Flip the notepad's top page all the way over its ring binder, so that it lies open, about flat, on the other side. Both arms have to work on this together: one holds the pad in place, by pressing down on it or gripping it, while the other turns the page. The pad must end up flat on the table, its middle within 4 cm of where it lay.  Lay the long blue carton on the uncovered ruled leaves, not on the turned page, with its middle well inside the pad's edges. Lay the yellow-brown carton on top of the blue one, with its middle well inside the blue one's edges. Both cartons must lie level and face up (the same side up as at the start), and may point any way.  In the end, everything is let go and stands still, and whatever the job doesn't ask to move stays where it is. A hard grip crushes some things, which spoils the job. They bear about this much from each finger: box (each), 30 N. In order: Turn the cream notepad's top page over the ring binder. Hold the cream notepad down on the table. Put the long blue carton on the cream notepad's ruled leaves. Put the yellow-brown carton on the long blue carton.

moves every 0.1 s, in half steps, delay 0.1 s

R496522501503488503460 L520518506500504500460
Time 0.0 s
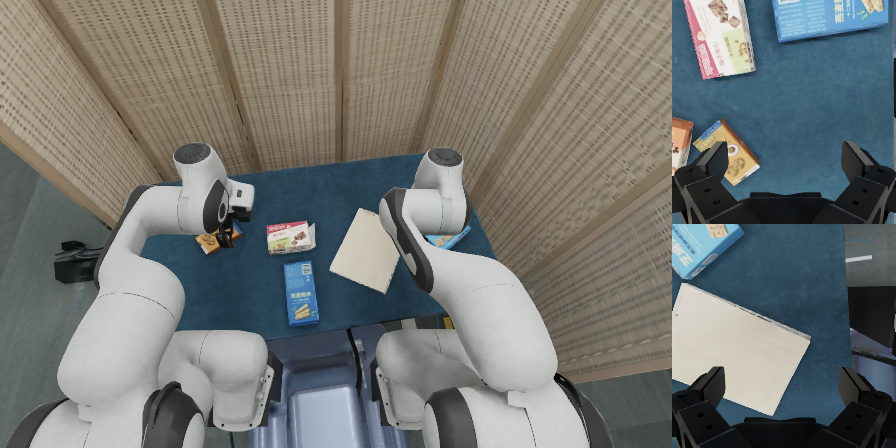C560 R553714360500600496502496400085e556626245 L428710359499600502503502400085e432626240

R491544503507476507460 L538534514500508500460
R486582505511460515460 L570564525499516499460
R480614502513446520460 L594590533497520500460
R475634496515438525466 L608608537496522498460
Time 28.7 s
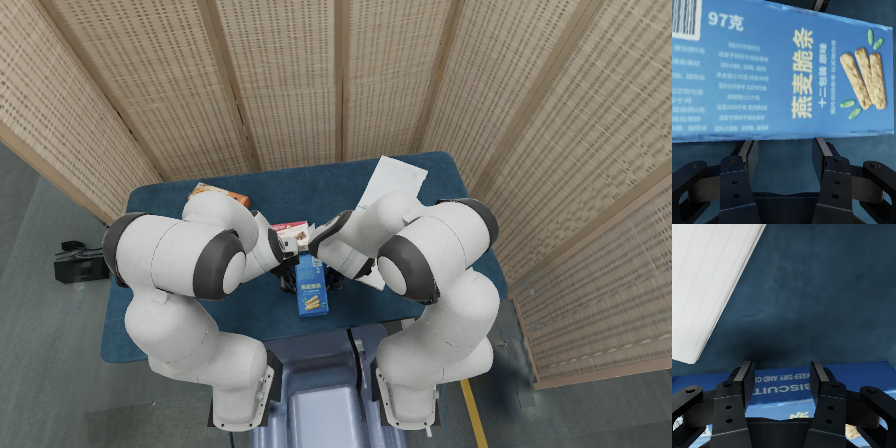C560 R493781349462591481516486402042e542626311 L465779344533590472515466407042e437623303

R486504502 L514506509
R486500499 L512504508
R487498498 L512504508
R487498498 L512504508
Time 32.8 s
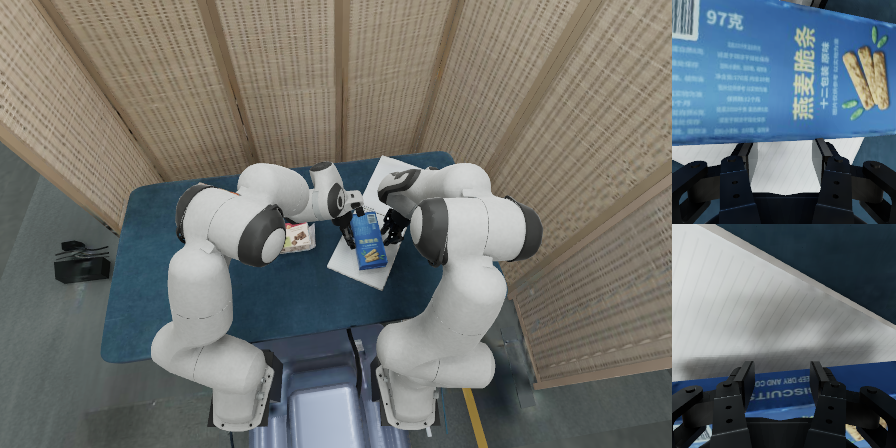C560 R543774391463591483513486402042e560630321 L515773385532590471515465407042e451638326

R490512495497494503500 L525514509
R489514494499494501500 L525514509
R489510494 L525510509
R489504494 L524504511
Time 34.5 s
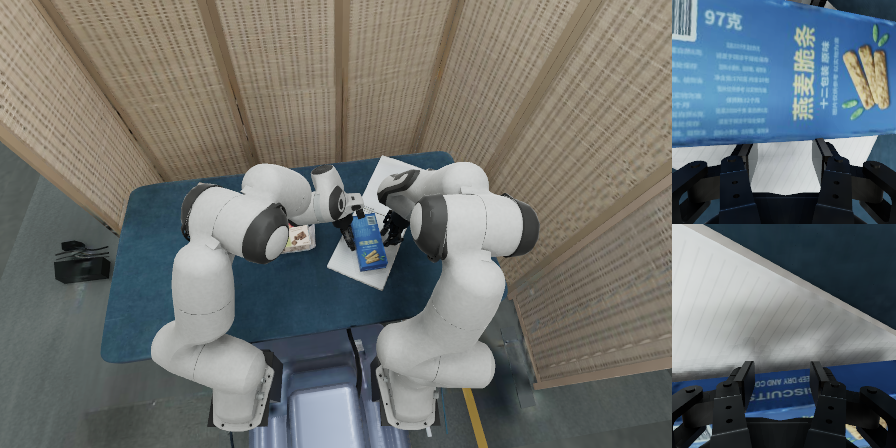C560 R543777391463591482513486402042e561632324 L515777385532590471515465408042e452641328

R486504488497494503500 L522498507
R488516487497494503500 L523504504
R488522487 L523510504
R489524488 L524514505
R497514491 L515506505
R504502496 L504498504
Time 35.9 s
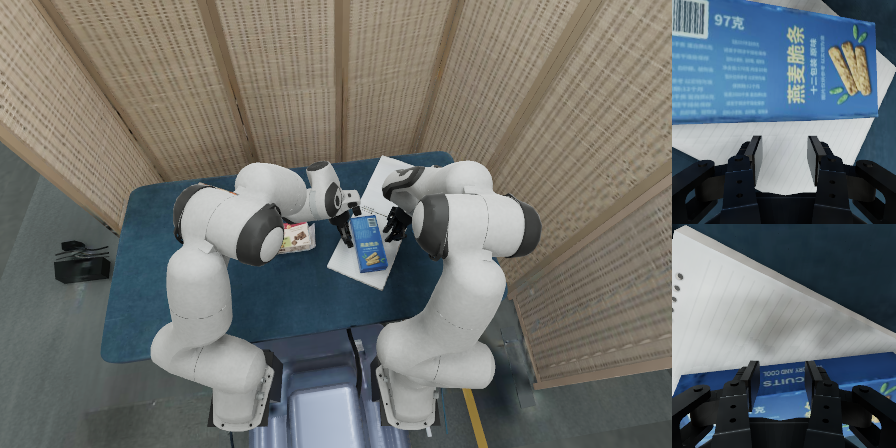C560 R545772395462591485510487401035e560631322 L510769386533590472511467406035e448636324

R352420452500528494500 L325436512511534498500
R336436447500530492500 L310448512511536498500
R341454449502532490500 L307460510511536498500
R349464452503534489500 L311468508511538498500
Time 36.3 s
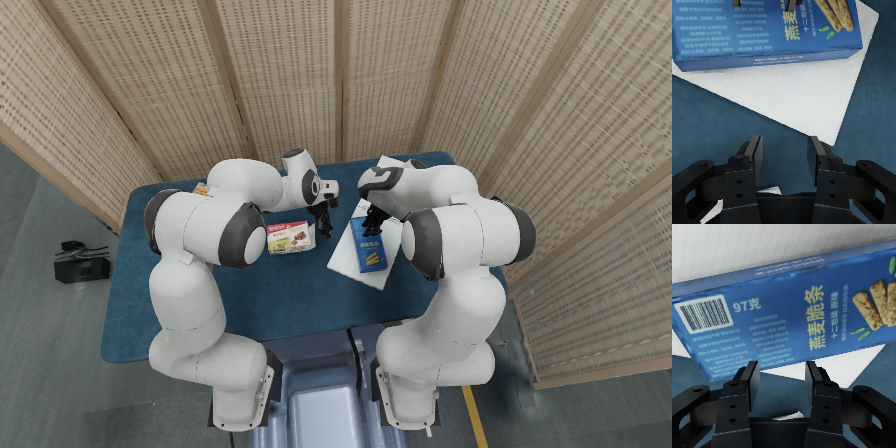C560 R517763393461591490496487401036e553626314 L487762391531591473496473404035e440631319

R357472458505536490500 L316474507510538499500
R360478463505536490500 L320478506510538499500
R360482466503536492500 L321480507510538499500
R360486469503536492500 L321482507511538498500
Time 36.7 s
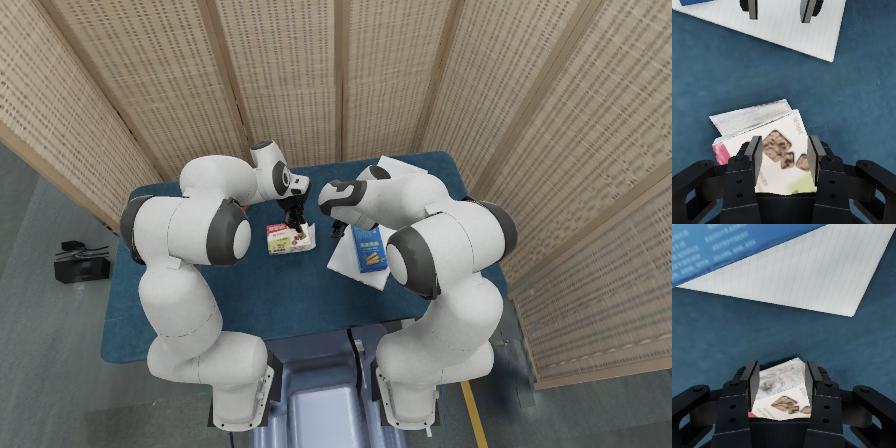C560 R494760389463593497481489402036e546625310 L466760394528592473481478404035e435629318

R358492476503536492500 L321484507510540496500
R355500482503536492500 L321486510510540496500
R350506491503534492500 L321488513510538496500
R347512497503534492500 L324492516509538497500
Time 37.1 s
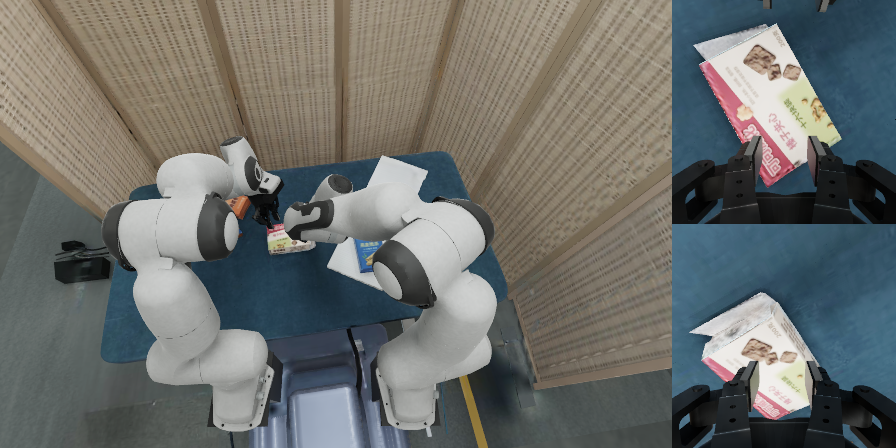C560 R465757383466594506461492408036e537626310 L438759397525594475463486408035e428629317

R347518503503534492500 L325498517509538497500
R347522508503536492500 L325506520507538496500
R345524510503536492500 L325514520507538496500
R344526514505536490500 L324520522507538496500
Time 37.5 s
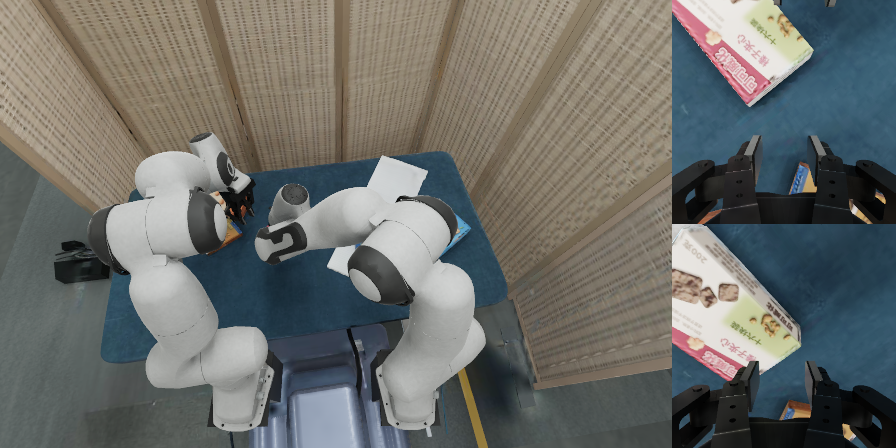C560 R440759380470595512446493416036e524632312 L414759400522595478448492415035e422631319

R344532517505534490500 L324526522506540497500
R344538519505534490500 L324530522506540497500
R359544521505532487500 L338536519504536496500
R374550526505530487500 L352540517504534496500
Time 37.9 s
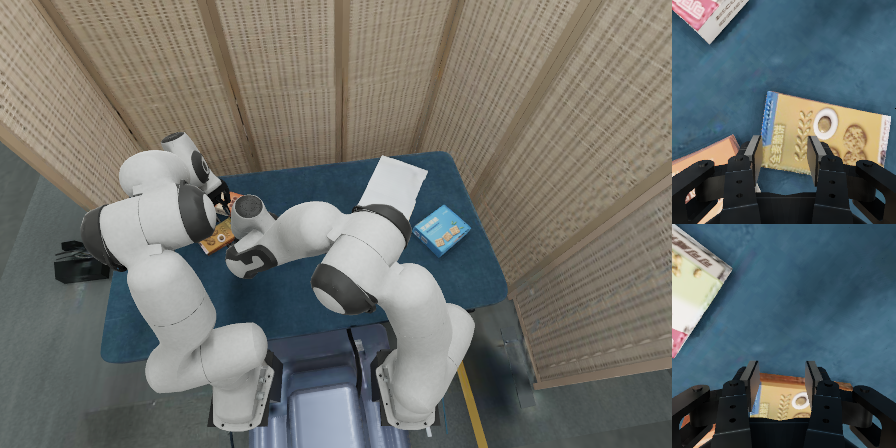C560 R414763377474595517433494426036e508642310 L391764404520596480434498425035e415636324

R411554533505526487500 L385546511503528497500
R440556539506520489500 L413548507501524499500
R477540543506514489500 L443534503500516500500
R501522543505508490500 L462520503499512501500
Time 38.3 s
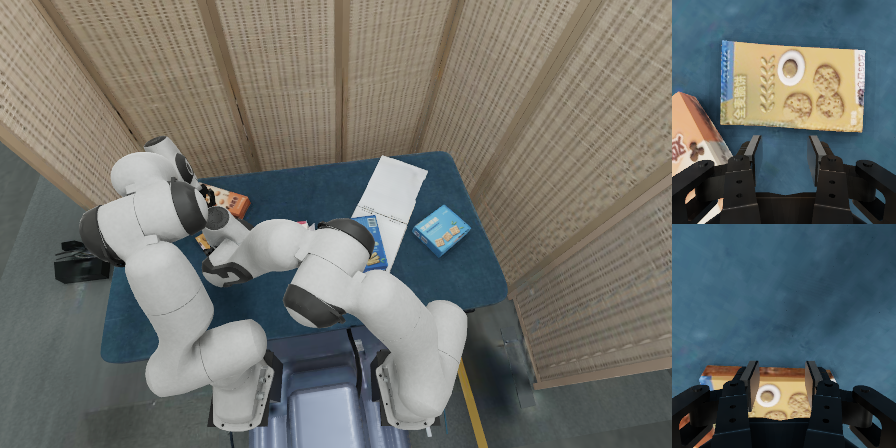C560 R399771376477595520425496434036e496652309 L379770406520596479426501433035e409641329

R514504539505506490500 L470506500500508503500
R518490535503504492500 L472498499500506503500
R522486529503504492500 L475494496500506503500
R522488523503502492500 L475494493
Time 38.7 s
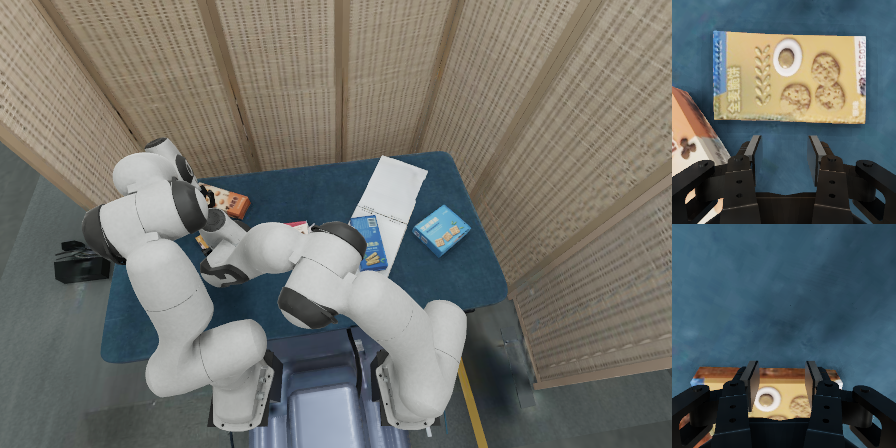C560 R398773378479595521424497435036e494655309 L378772407520596479425501434035e408643331

R520490519502502493500 L478496493
R515494510 L482498492
R510496502 L489498494
R506496497 L496500496
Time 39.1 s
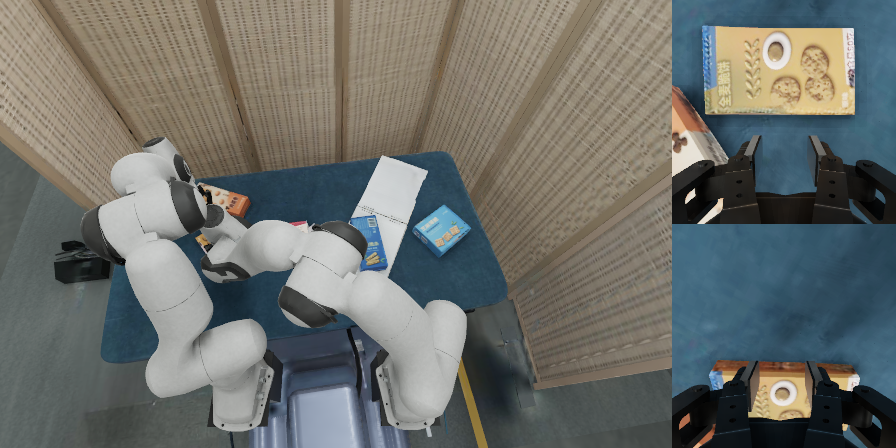C560 R401772381482596522424500435036e494655309 L375771406518596479424500435035e408643330

R502496496
R502496496 L504500499
R502496496 L504500499
R502496496
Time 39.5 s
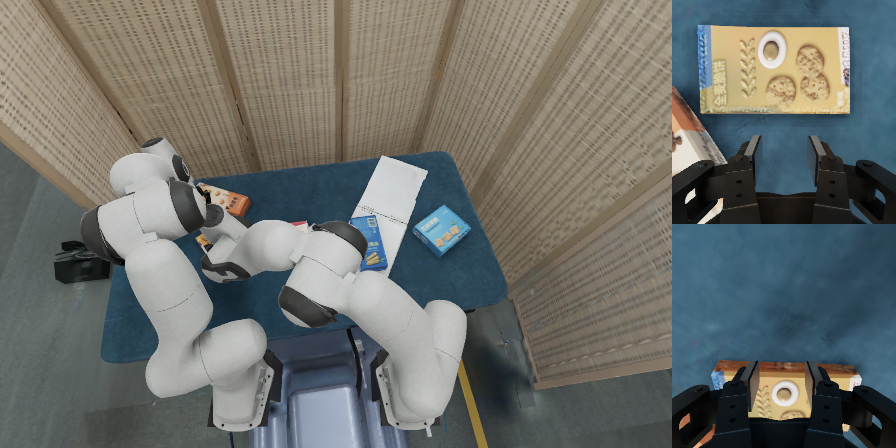C560 R401772381482596522424501435036e494655309 L375771406518596479424500435035e408643330

R502498496
R502500496
R502502496
R502502496
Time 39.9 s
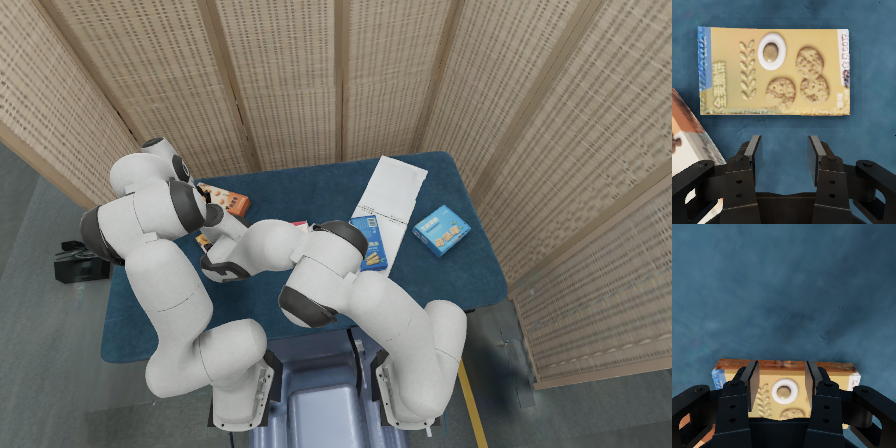C560 R401772381482596522424500435036e494655309 L375771406518596478424500436035e408643330

R503502497
R503502497
R503500497
hold
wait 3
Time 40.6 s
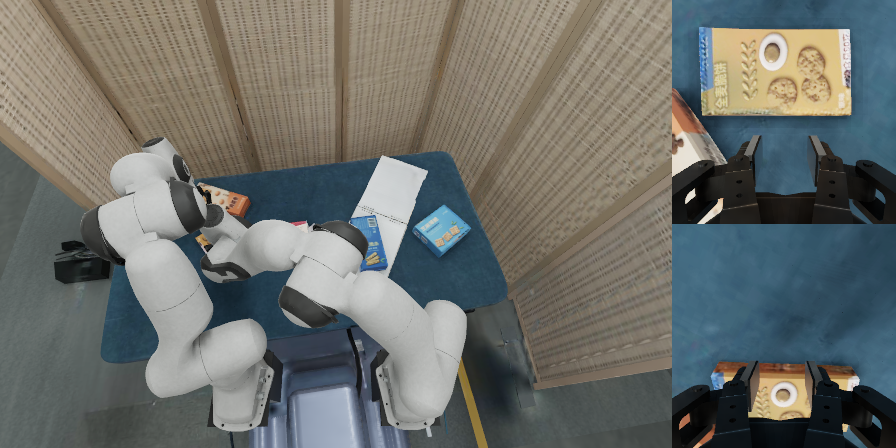C560 R401772381482596522424500435036e495655309 L375771406518596478423500436035e408643330

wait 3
R493508498 L503510500
R487514495 L506520500
R487532495 L504536502
R489548500e471536489 L503550503
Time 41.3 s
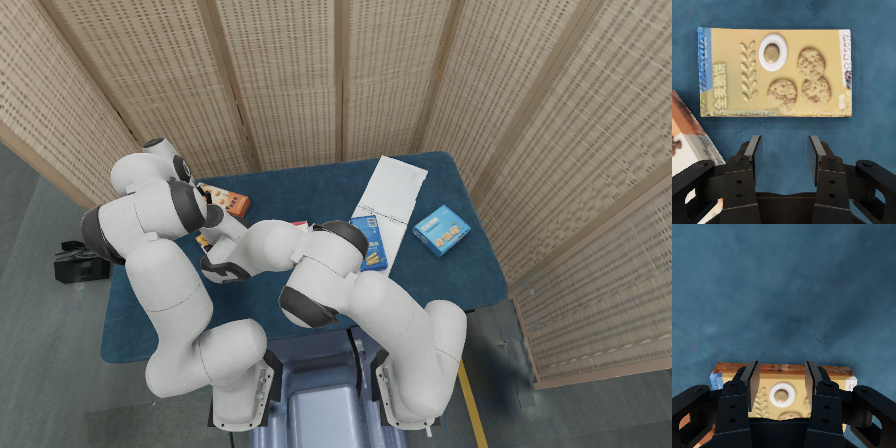C560 R401772380482596521424500435036e494655309 L376773405519596477423500436035e407644331

R490562504e465546489 L501558504
R488570508 L503562506
R482562513506496503500 L501552507
R481550518506496503500 L503538509
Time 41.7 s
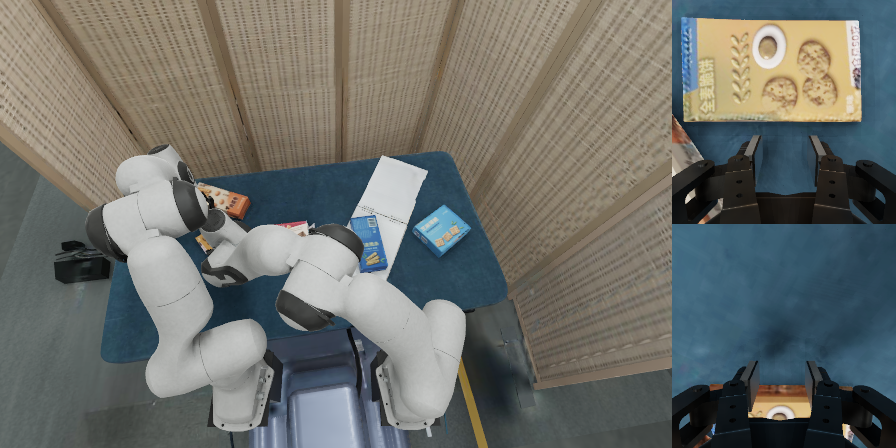C560 R402779378483597520423500437036e492658308 L376781404519595476423499436035e406647334

R475532526506496503500 L505522506
R471518530506496503500e472544490 L510510502
R500500500500500500500 L500500500500500500500
R500500500
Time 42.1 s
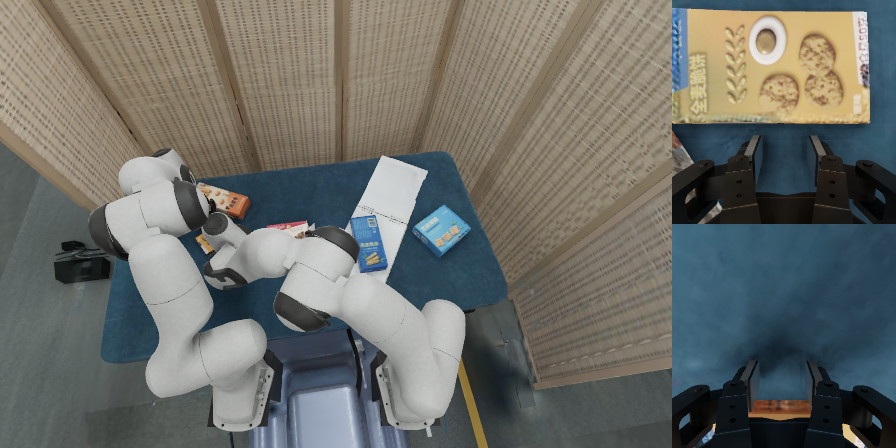C560 R402782379483596520422499437036e491660308 L376783404519595476423499436035e406649335

R500502494
hold
hold
Re508500514
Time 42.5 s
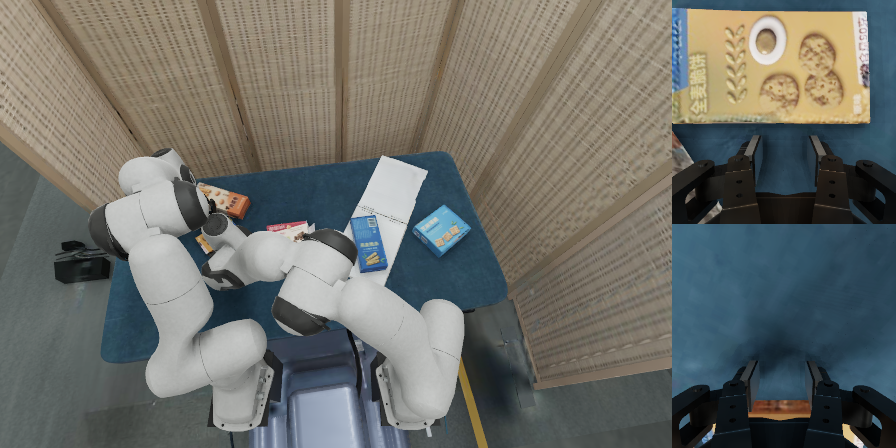C560 R402782378483596520422499438036e490660307 L376783404519595476423499436035e406649335

Re506500516
hold
hold
hold
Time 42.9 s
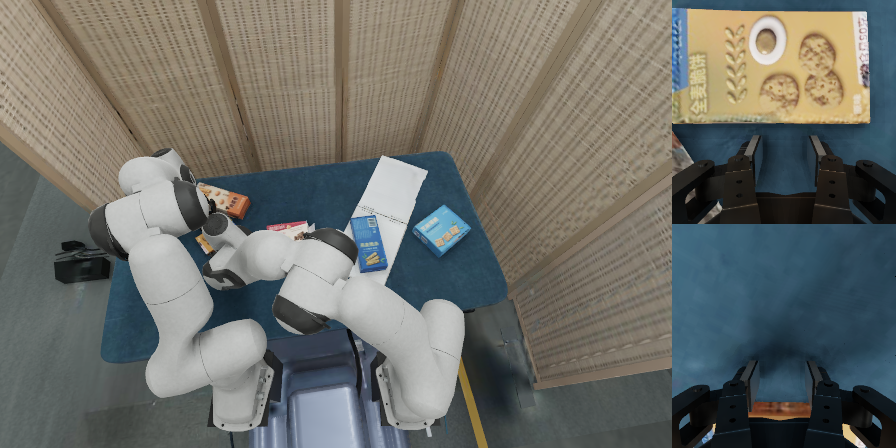C560 R402782378483597520423500436036e490660308 L376783404519595476423499436035e406649335

R496498501
R496498501
R496498501
hold
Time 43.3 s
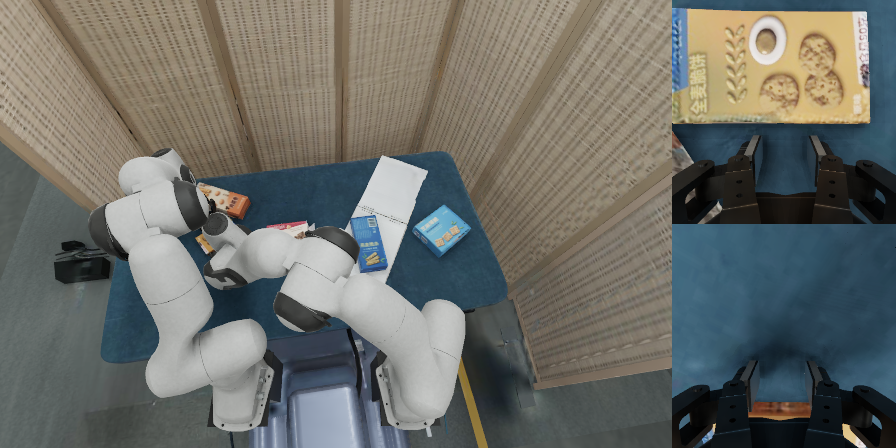C560 R402782378483597520423500437036e491660309 L376783404519595476423499436035e406649335

hold
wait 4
R490502507503496503500 L504498502503500500500
R481504512506492503500 L507498505506500500500
R477506519506492503500 L510498502
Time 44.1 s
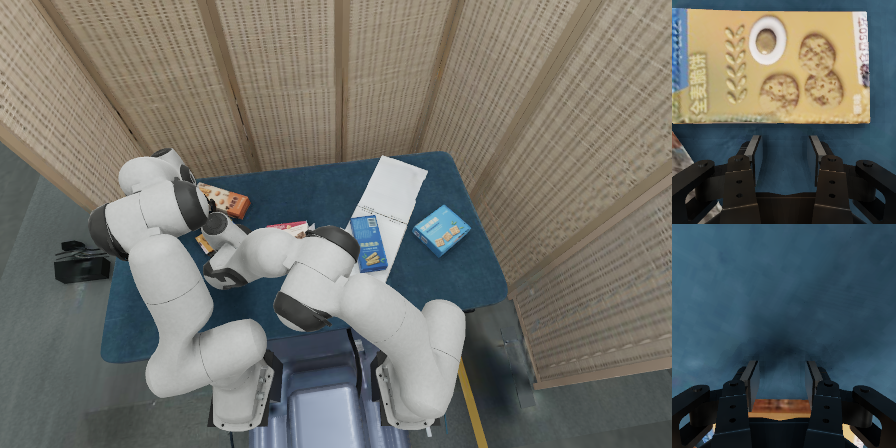C560 R402781378483596520423500436036e491660309 L376783404519595476423499436035e406649335

R472508526506494503500 L511498500
R471512530504496502500e477536499 L516498494
R471516530e477540499 L519498488
R472516529 L523498481
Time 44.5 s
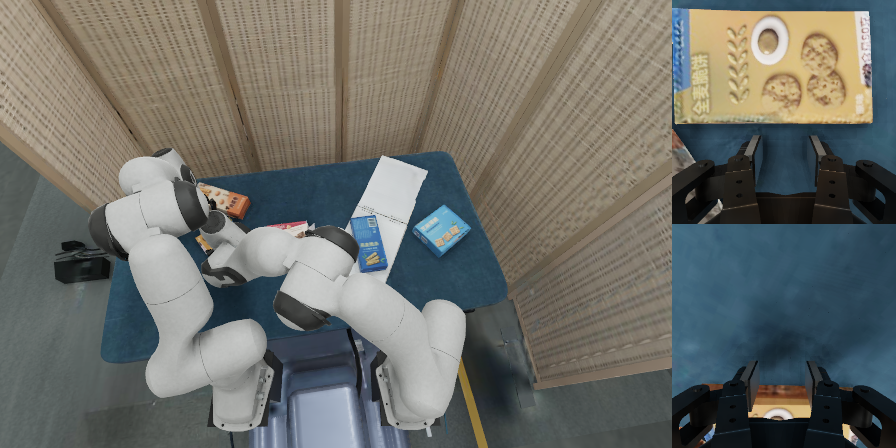C560 R399781381482596521423500436036e490661310 L376783405518595477423499436035e406648335

R471514527 L528498474
R475514520501494501500 L528498474
R481514515501494501500 L525498477
R487514509 L521498481
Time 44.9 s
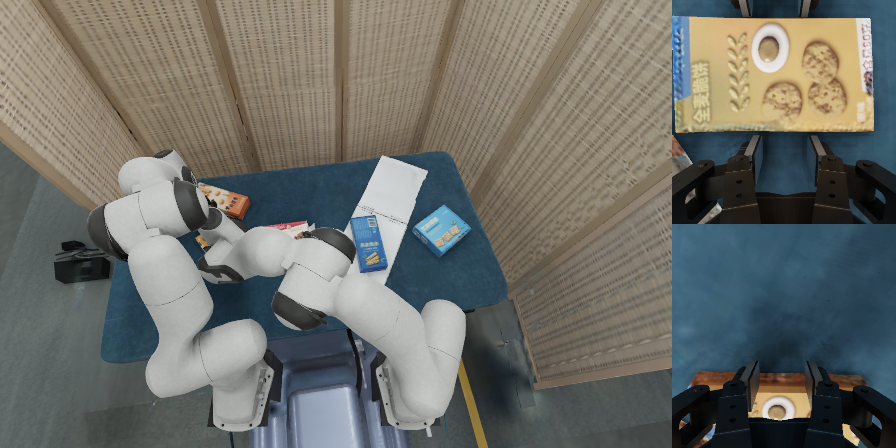C560 R397781384482596522423500436036e489664310 L378783403518596477423499436035e407647334

R491512508 L518498487
R491512508 L518498487
R491512508 L516498488
R493510507 L515498489
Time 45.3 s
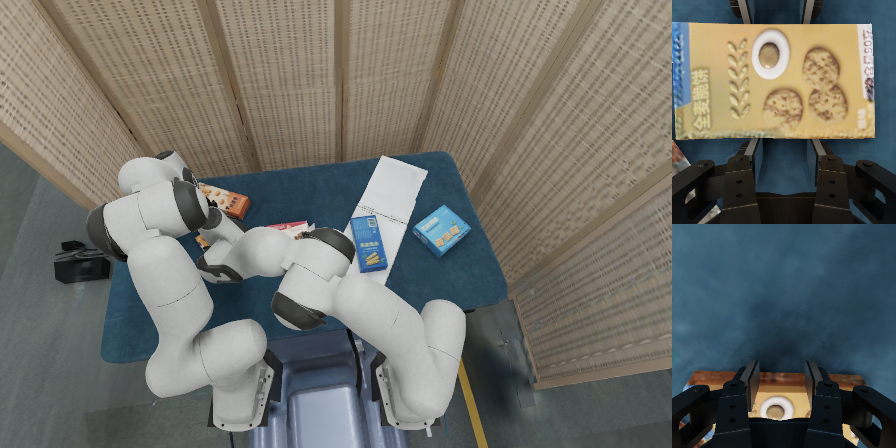C560 R396781384482596521424500435036e489665310 L378783403517596479423500436035e407646333

R493508507 L515498489
R493508507 L515498489
R493508507 L515498489
R493508507 L515498489
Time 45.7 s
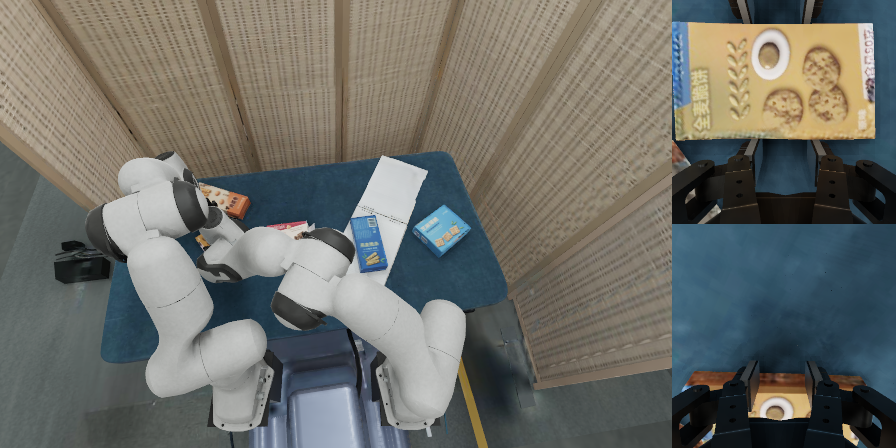C560 R396781384482596520424499435036e489665310 L378783403517596480423500436035e407646333

R493508507 L515498489
R493508507 L515498489
R491508508 L515498489
R491508508 L515498489
R491508508 L515498489
R491508508 L515498489
R491508508 L515498489
R491508508 L515498489
R491508508 L515498489
R491508508 L515498489
R481508520 L519498482
R479508522 L519498482
R478506523 L519496482
R479506525506498503500 L521496481496498496500
R481500523507498505500 L521490481496498496500
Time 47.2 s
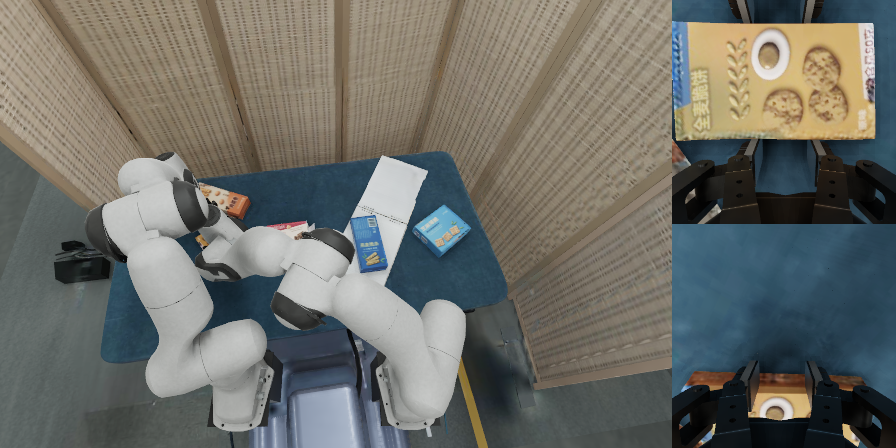C560 R396781384484597519424500435036e489666311 L378783403516597480423500436035e407645332

R479494522507498505500 L521484481496498496500
R481472523507498505500 L522462482495498494500
R481450523507498505500 L522442482495498494500
R503424521507498505500 L545420480493498495500
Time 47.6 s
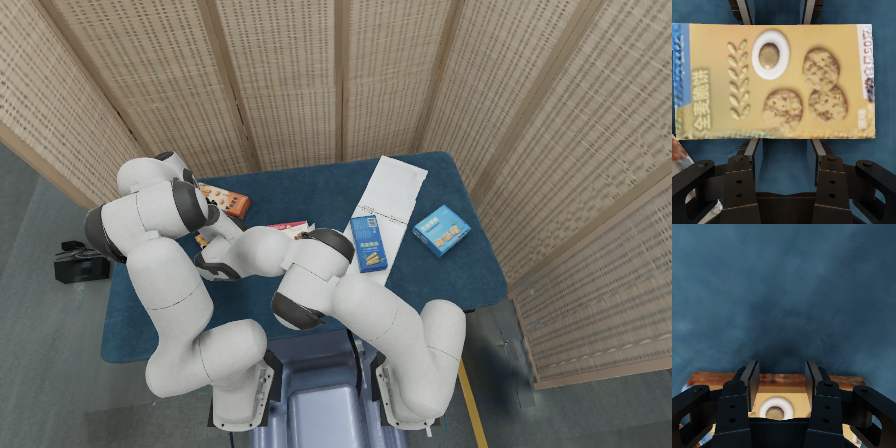C560 R396781384484597519424500435036e489665310 L378780403516597482423500436035e408643331

R525400518505496506500 L567404476492498494500
R555402512505496506500e541412470 L595416470492500494500
R576408506505496506500e551400467 L616434463490500493500
R589420499505496506500 L625456458489498494500
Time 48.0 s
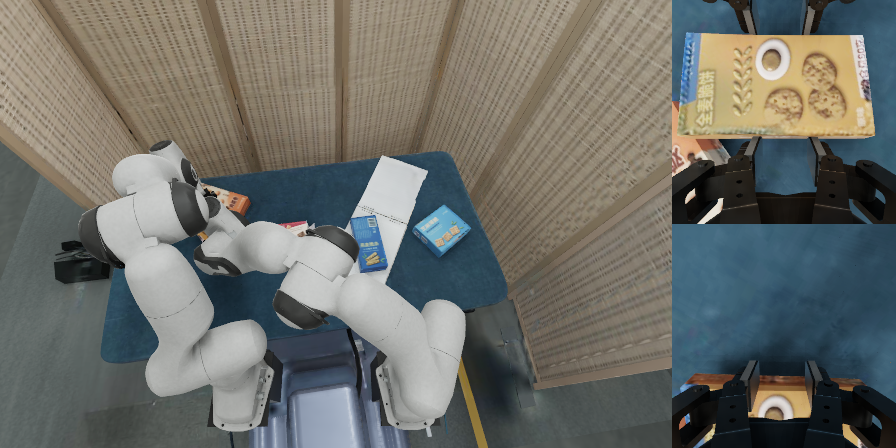C560 R402773387485597519424501435036e492659309 L384768405516597483424501435035e412638326

R594434495507492507500 L626476454488496492500
R594440495507490510500 L623486454488492492500
R593444498509488513500 L622490455490490493500
R592446502509486513500 L622492458490488493500
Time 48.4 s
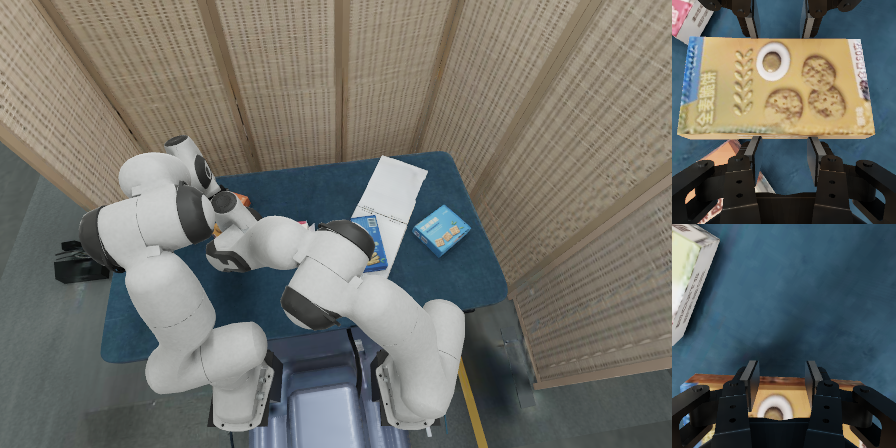C560 R417769385487598517425502434036e498649307 L399764403517597482425501434035e417633321

R592446505509482513500 L619494461492486494500
R589446505509482513500 L618494462493486495500
R559448505508486514500 L589498464493490495500
R558448504508484514500 L586500464493488495500
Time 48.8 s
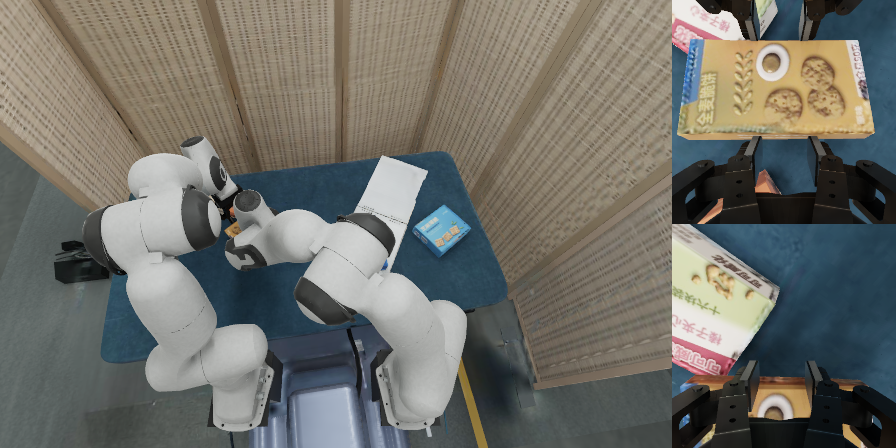C560 R432768385486598516430501429036e506642308 L413762402518597483430501429035e421630318

R561450504511480515500 L589500464493484495500
R572450507511478515500 L598502464493482495500
R553452508511484515500 L585502468493486495500
R558450506509482513500 L590502468493486495500
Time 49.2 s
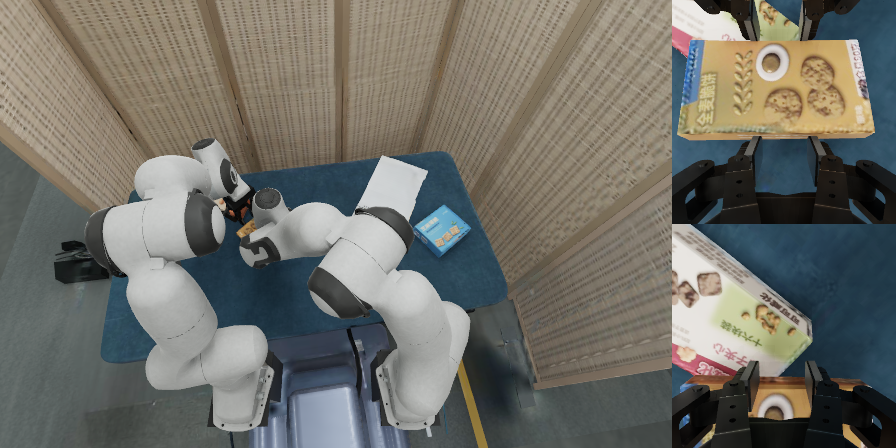C560 R443768385483598514436500424036e513637309 L423762400520597484436501424035e424629316

R559450508509480513500 L595502467494482497500
R569452510511476512500 L602502466494478497500
R552452509512480513500 L586502469494484497500
R555452509512480513500 L592500470494484497500
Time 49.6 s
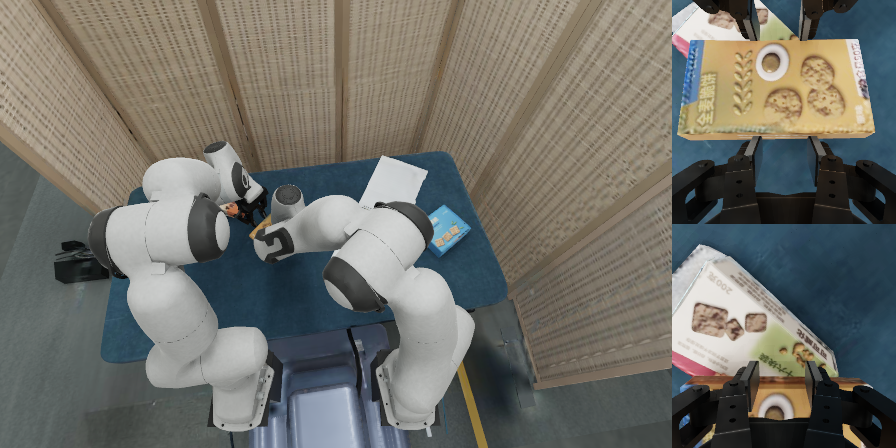C560 R455767386481598511443498418036e520633310 L433761399522597486443501418035e427627314

R558452509514478512500 L595500467494482497500
R569452510514476512500 L606502467496478496500
R549454509512480510500 L590502471496482496500
R552454509512480510500 L593502471496482496500
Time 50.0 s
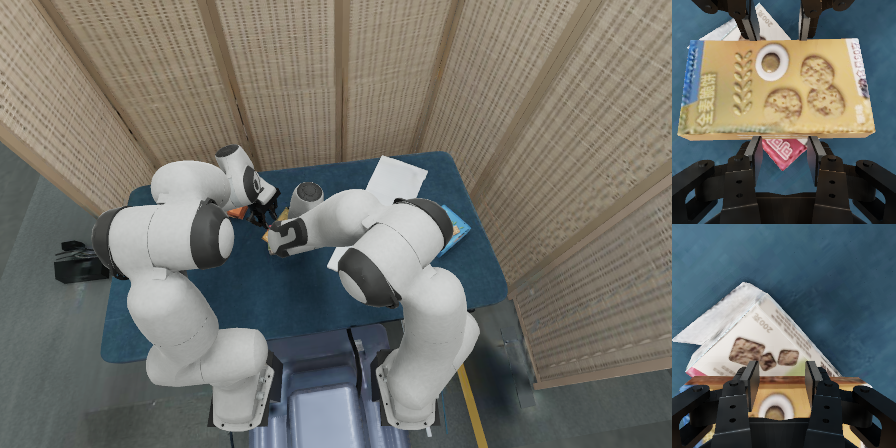C560 R467766386479597508452497413036e527630311 L444761397523597489451502413035e430626312

R553454508514478509500 L597502470494480497500
R565454508514476509500 L607502469493478495500
R546456506512482508500 L592504472494484497500
R549456506510480507500 L596504471494484497500
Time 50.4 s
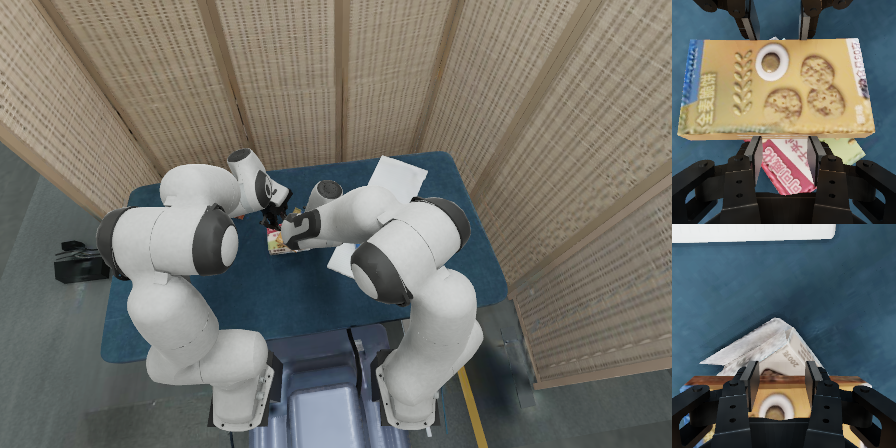C560 R478766387477597507461497408036e532628311 L454761395524597491461502408035e432625310

R552456506510478507500 L600504470494482497500
R562456505510476507500 L610504469494478497500
R542456504510482507500 L593502474496484496500
R545458502508482506500 L597502473496486496500
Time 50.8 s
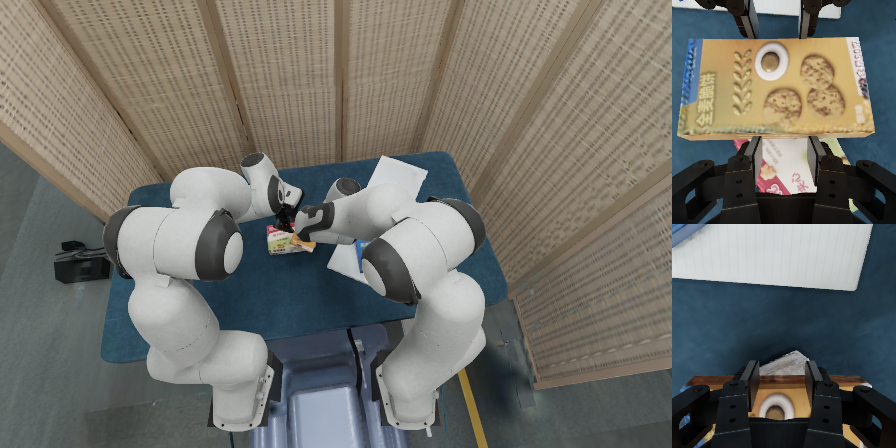C560 R490766388475597505470497405036e537626310 L465761394525597494470502405035e435625309

R548458502508482506500 L602502471494484497500
R561460501507480507500 L613504472494482497500
R542460502507484507500 L597502475494488497500
R547462500507484507500 L603504476496488496500
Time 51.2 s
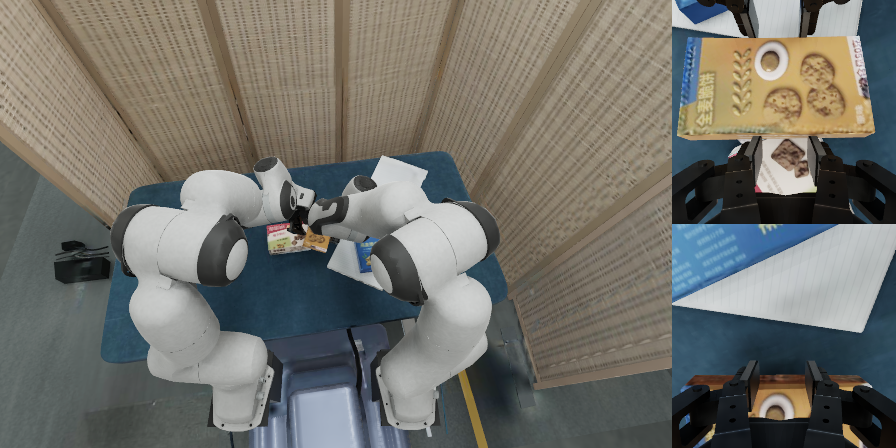C560 R500765388474597503479497402036e541625309 L475761392526597496479502402035e437625308

R550462500508484506500 L607504477496488496500
R559464499507484505500 L617506476496486496500
R569466498505486506500 L628508477494488497500
R574468497505486506500 L635512478493488495500
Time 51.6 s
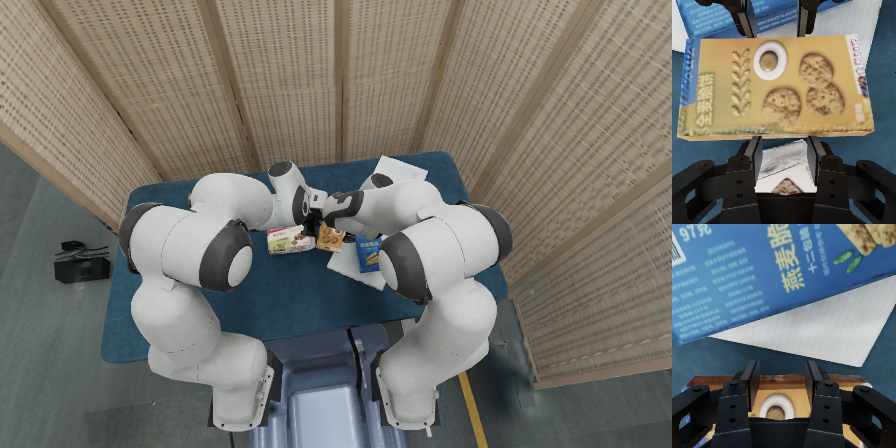C560 R512765389474596501486497401036e545624308 L486760390526597499486503401035e440625308

R574470497505488506500 L635514481493490495500
R574472497507490505500 L636518485493492495500
R571476494507492505500 L636520491494496497500
R564476493504494504500 L632520495
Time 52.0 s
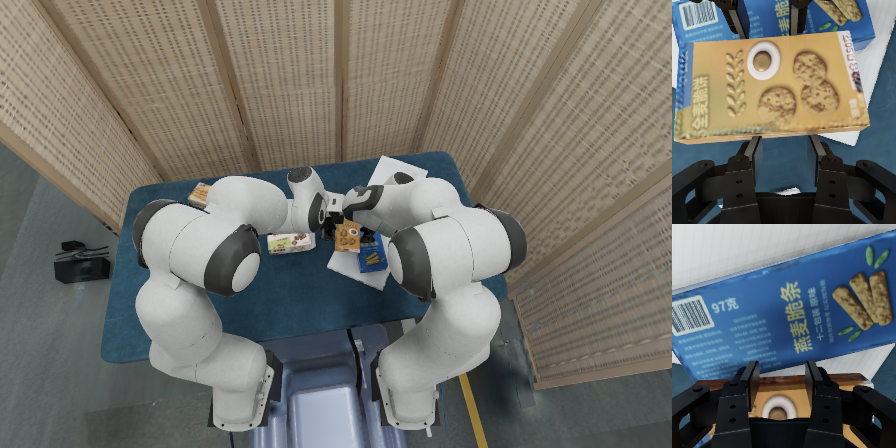C560 R525765389473596500491498400036e548623308 L498761387527596499491502400035e444626309

R537476490504496504500 L609518500
R526480490 L599520504
R516482488 L590520506
R509486486 L588520506
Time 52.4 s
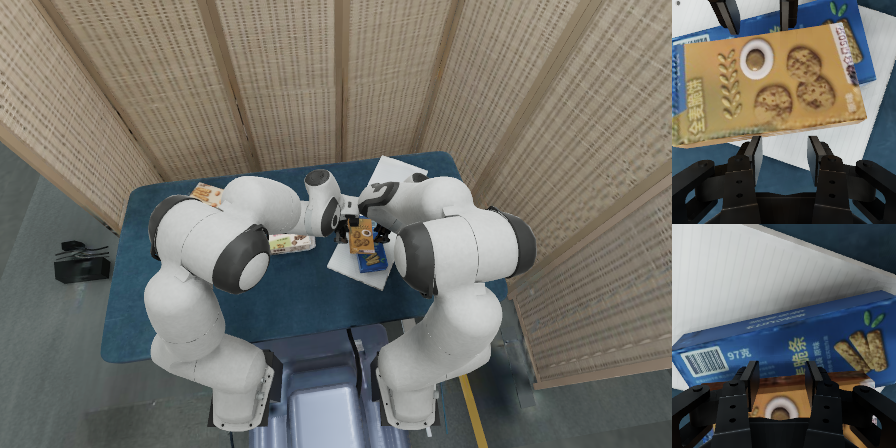C560 R537766390473596501492499400036e551623308 L510763386526597499492501400035e447628312

R506488486 L585520506
R501488486 L579518506
R492492488 L569518507
R483496488 L562520508
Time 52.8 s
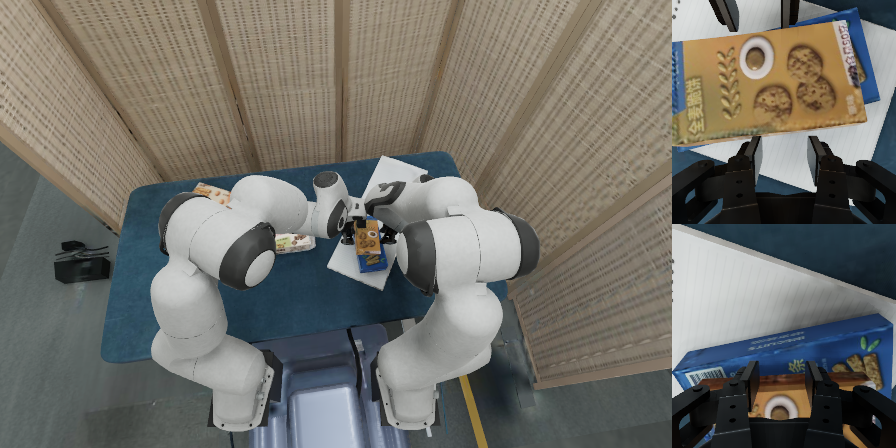C560 R542767389473596501493499400036e552623308 L515765385526597498492500400035e449630314

R478500491 L556522508
R475506491 L553524508
R476508492 L555522506
R475504493 L553516508
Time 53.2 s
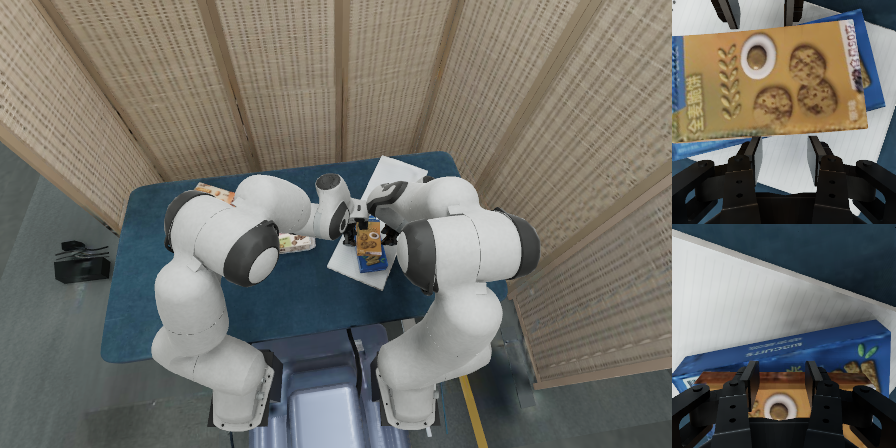C560 R542768388472596501493499400036e552623308 L516768385526597498492500400035e450631316

R475498496 L552508509
R473494498 L551502510
R473492500 L551498510
R473492500 L549498512
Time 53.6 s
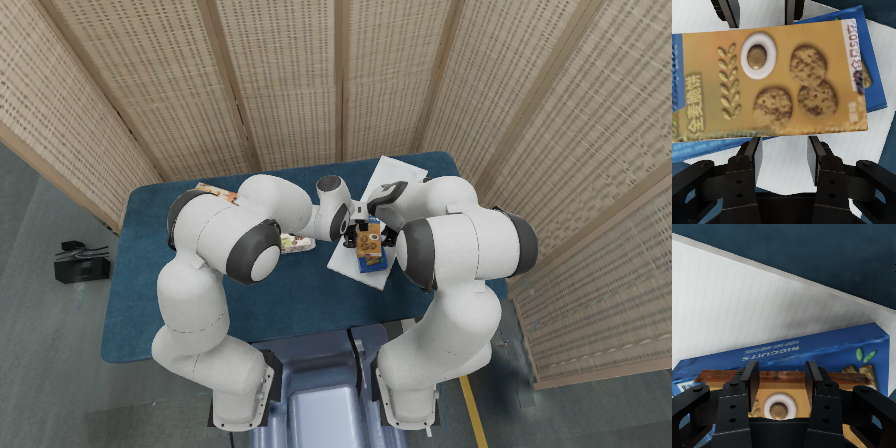C560 R542769388472596500493499400036e552624309 L516769385526597498492500400035e451632317

R472492499 L549498512
R472492499 L549498512
R472492499 L549498512
R472492499 L549498512
R472492499 L549498512
R472492499 L549498512
R472492499 L549498512
R472492499 L549498512
R472492499 L549498512
R473500500 L549512512
R473508500 L550526513
R474514502 L550530513
R474518502 L550532513
R484512504 L542520516
R493506504 L532508517
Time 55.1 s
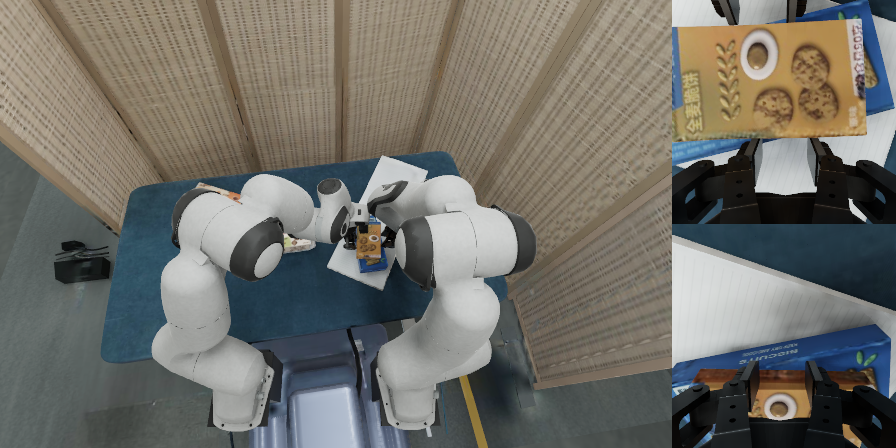C560 R542770387471596500493498400036e552624310 L516773384526597497493499400035e452633319

R506496503 L516496518
R520488501 L502490520
R528470498 L492470521
R536450494 L484450521
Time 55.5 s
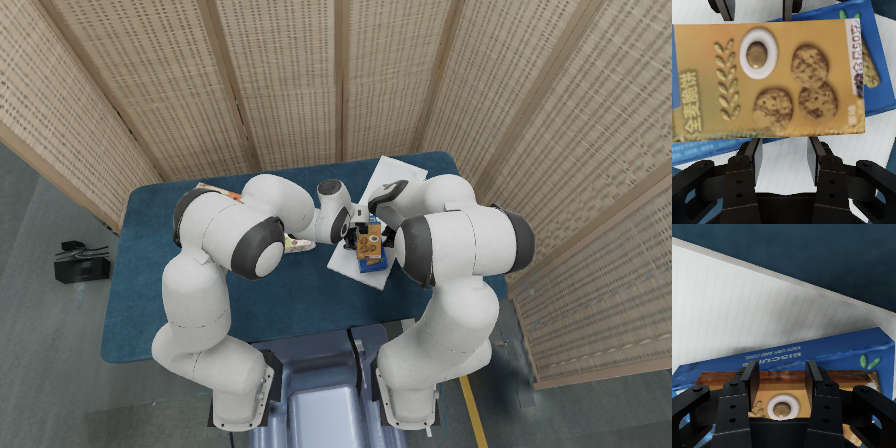C560 R544770389471596501492499400036e552624310 L516773385526597498492500400035e451633319

R535422503 L474420519
R532398514 L467396514
R522396518 L470394509
R515406516 L473402506
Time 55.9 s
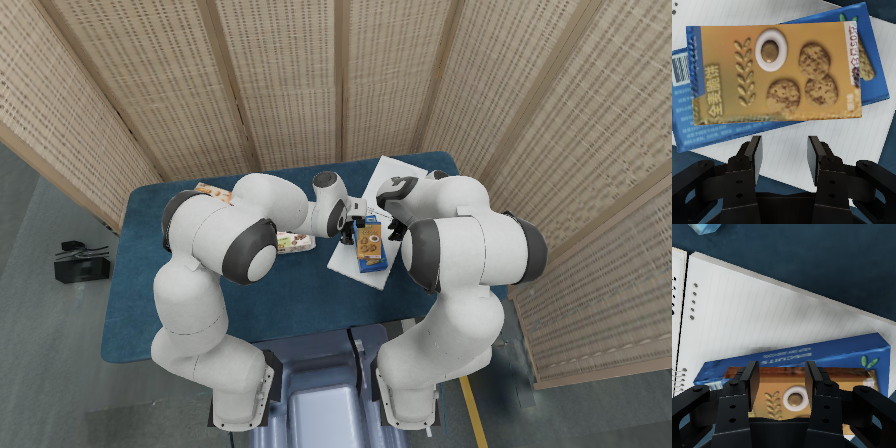C560 R549761392471596502494500400036e554623306 L513765387527596498492500400035e449630315

R508440500 L483432502
R505470490 L490462501
R504490480 L496482501
R504500477494502497500 L497494503
